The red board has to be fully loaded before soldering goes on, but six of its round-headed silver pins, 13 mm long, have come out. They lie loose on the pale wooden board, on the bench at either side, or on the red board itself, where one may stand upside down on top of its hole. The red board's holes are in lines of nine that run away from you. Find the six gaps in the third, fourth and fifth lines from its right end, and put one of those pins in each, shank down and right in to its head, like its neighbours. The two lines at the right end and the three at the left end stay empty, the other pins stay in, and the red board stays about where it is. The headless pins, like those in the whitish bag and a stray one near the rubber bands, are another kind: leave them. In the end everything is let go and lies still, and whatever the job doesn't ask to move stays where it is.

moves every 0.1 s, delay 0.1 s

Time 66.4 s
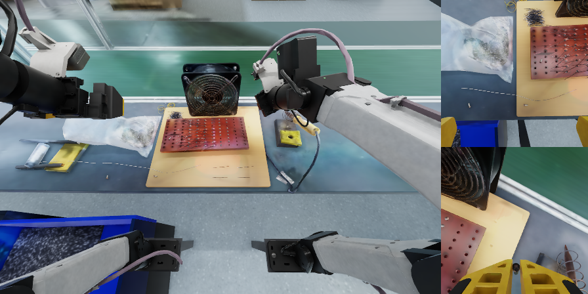C561 R530593343484566574589478539004 L434565310501588547600500499094

R436532461508489525496
R451538460505490522496
R461540460504491519496
R475535466502493515496
R484534471500495511496
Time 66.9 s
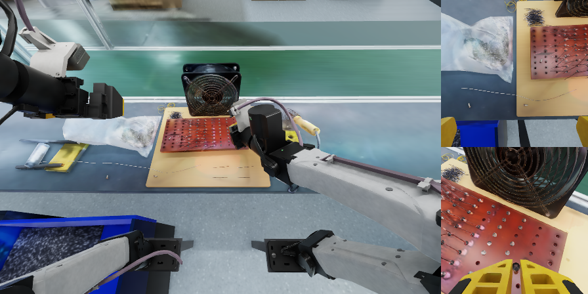C561 R511611330461550577587493548004 L434565310501588547600500499094

R491529478498496507496
R493521483498497506496
R494508490500497505496
R493500494501497505496
R493496495501497504496
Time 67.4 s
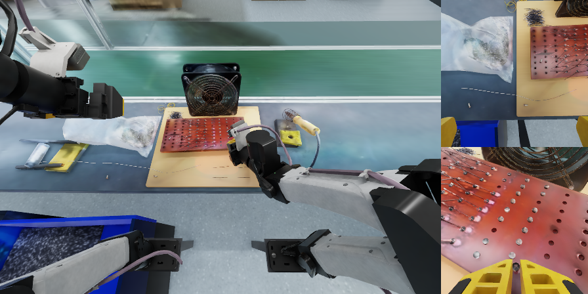C561 R511622325459550576587497549004 L434565310501588547600500499094

R492493496501497504496
R493493496501497504496
R493492496501497504496
R493492496501497504496
R493493497501498504496
